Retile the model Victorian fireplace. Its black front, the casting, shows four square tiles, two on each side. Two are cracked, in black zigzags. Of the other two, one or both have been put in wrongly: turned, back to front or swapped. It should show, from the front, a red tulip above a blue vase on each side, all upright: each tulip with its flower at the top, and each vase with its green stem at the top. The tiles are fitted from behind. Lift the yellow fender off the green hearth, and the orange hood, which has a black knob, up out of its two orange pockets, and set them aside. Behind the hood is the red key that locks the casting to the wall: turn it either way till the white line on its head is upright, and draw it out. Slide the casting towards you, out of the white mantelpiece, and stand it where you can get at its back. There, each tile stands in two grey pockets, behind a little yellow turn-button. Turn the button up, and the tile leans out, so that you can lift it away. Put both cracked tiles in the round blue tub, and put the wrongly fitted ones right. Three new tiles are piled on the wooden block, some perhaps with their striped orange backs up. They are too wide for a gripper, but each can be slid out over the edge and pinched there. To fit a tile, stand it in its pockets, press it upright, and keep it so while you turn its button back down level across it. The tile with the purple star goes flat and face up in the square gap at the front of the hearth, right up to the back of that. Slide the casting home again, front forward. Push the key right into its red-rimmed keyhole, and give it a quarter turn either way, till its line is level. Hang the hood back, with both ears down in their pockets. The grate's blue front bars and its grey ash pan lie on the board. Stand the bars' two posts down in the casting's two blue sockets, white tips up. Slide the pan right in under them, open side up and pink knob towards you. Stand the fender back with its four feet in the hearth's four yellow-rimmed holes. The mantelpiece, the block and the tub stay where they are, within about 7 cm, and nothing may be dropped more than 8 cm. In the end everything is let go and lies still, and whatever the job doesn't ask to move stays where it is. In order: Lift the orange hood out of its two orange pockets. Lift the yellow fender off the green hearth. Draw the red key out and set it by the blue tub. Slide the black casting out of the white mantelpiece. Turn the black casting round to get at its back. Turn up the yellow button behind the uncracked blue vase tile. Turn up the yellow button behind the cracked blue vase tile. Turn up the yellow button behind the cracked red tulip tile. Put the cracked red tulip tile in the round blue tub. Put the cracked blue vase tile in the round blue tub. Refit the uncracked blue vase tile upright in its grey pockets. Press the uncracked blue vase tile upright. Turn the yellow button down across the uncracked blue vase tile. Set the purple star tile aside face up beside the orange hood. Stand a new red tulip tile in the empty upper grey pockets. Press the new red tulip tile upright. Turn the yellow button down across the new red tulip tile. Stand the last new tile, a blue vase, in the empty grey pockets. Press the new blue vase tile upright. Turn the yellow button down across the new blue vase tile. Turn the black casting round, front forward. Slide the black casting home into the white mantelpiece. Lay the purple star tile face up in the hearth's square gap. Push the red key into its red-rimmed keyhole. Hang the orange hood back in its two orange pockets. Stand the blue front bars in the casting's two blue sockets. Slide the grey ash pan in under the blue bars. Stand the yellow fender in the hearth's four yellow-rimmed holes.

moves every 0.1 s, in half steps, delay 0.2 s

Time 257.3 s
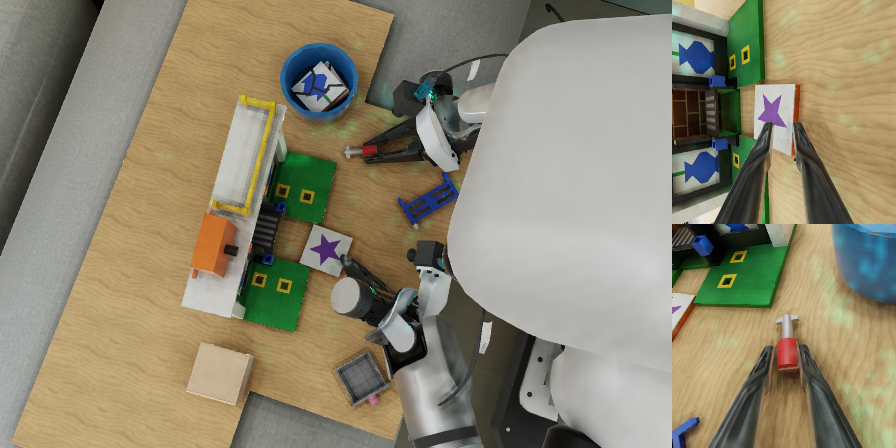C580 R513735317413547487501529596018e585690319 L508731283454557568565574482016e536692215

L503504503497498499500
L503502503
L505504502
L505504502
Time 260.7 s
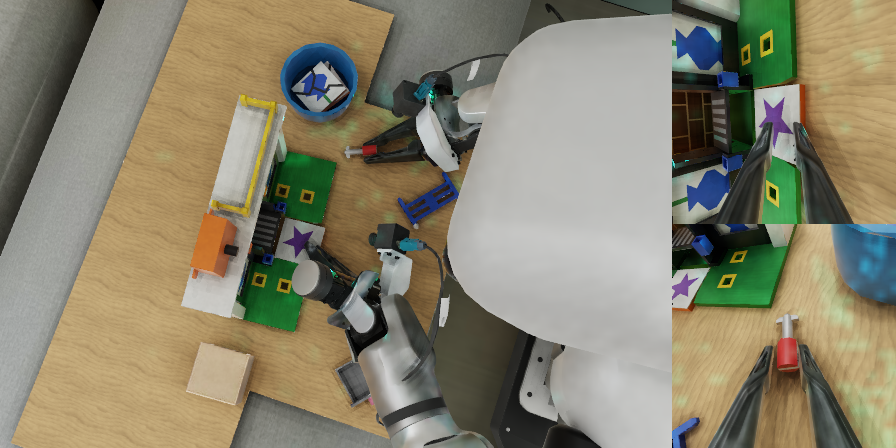C580 R513735317413547487501529596018e585690319 L497733288453559566565574481016e530691222

L492498501
L493500503
L496500502
hold
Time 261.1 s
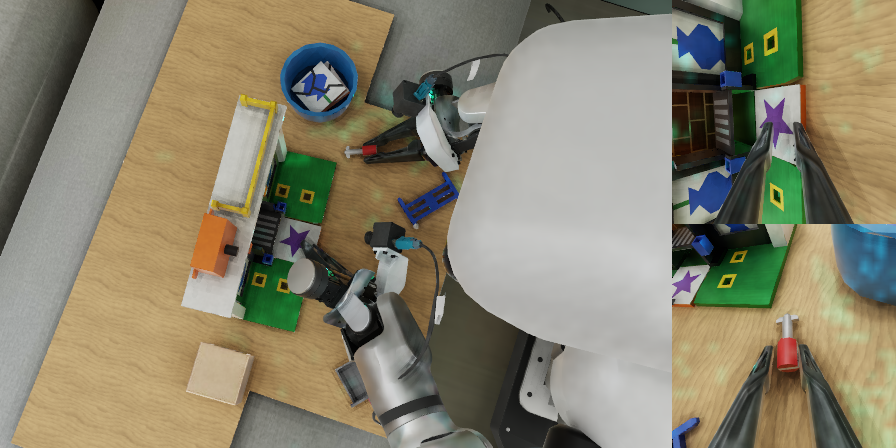C580 R513735317413547487501529596018e585690319 L495733288453559566565574481016e530691223

hold
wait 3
R500500500500500500481 L501490493500500500506
R500500500500500500481 L507482486502500499506
R500500500500500500489 L508480488507494491500
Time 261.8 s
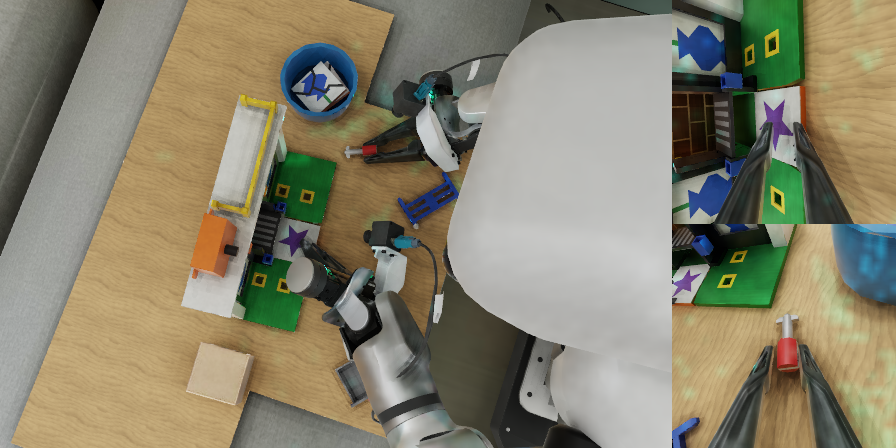C580 R513735317413547487501529596018e585690319 L495733288453559566565573481016e529691223

R500500500500500500489 L504478490513490484500
R500488500497500499489 L501474491517488480500
R499476498 L499476492518486477500
R493476494488502503490 L497476493520484476500
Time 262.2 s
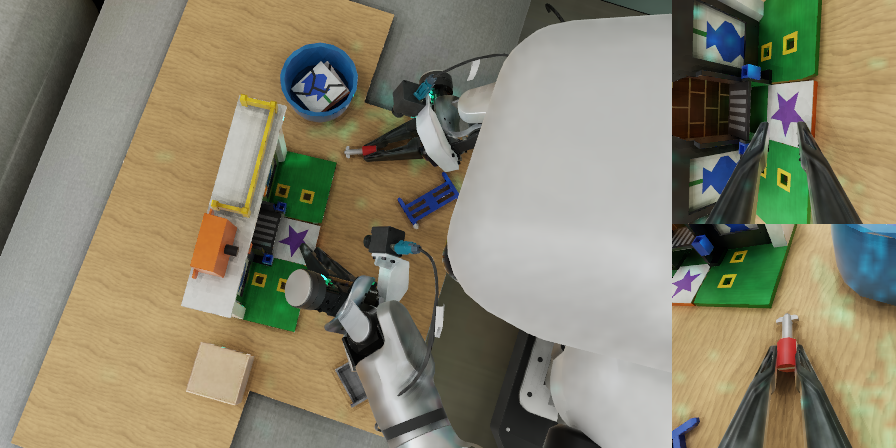C580 R513735317413547487501529596012e585690319 L496728286454558567570570488021e531691219

R488480488478504505490 L497476493520484476500
R485482485474506505490 L498476494518486477500
R485482485474506505490 L498474494520486476500
R483482485474506505490 L497474493521484478500
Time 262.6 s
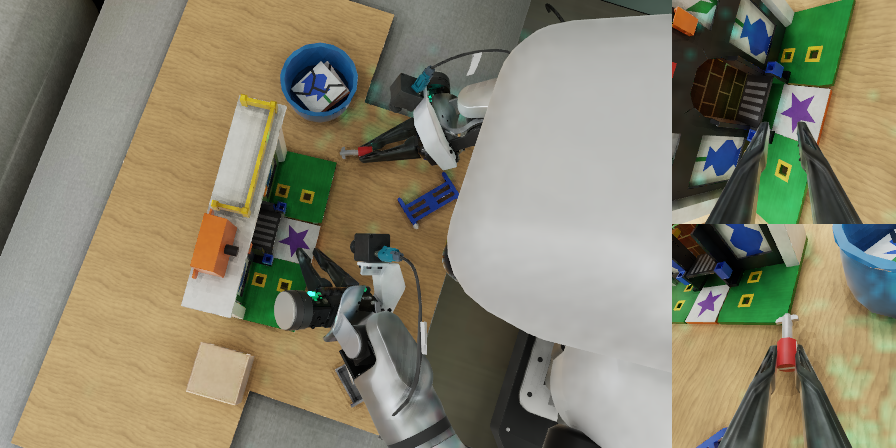C580 R511730315412544483502540592012e586690319 L495722284456555571583555509021e533692216

R483480485474506505490 L499476492521484478500
R482480484474506505490 L500476494520484476500
R482480484474506505490 L498474494520484476500
R482480484474504506490 L498472494522484475500
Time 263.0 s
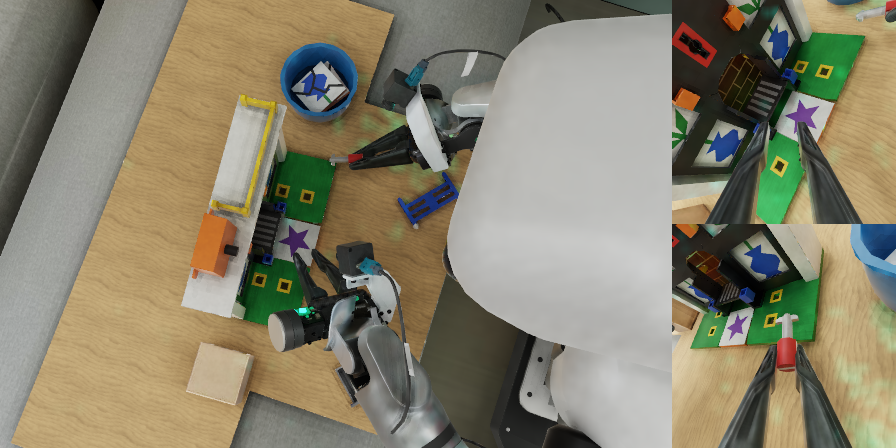C580 R508726312410537479505557582012e584691317 L494717283457552574589537526021e536692215

R483480485474504506490 L498474494522484475500
R483484485474506505490 L496474495521484478500
R483484485474506505490 L496474495521484478500
R482484484472506505490 L498474494520484476500
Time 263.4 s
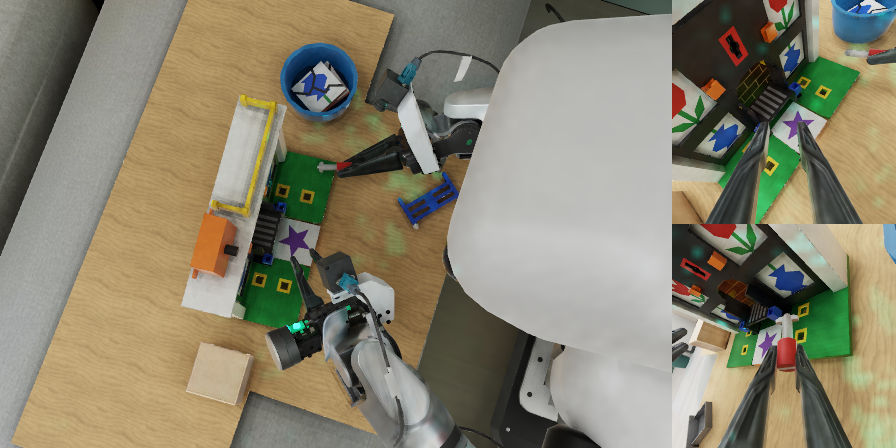C580 R504722308407529476505572569012e583692314 L494711281457548577590516541021e539693215

R484484483472506505490 L498474494520484476500
R484484483471506504490 L498472494522484475500
R484484483471506504490 L498474494522484475500
R484484483472506505490 L498474494521484478500
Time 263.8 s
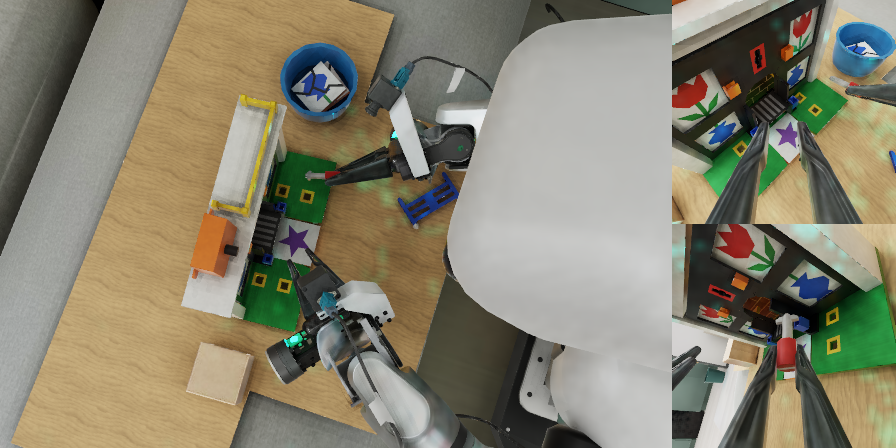C580 R501719305405520475504585552012e580693311 L493705280456543579585493552021e542693216

R486486482472506505490 L495474493521484478500
R486486482469506504490 L495474493522484475500
R485486480469506504490 L496474495522484475500
R485486480470506506490 L496474495522484475500
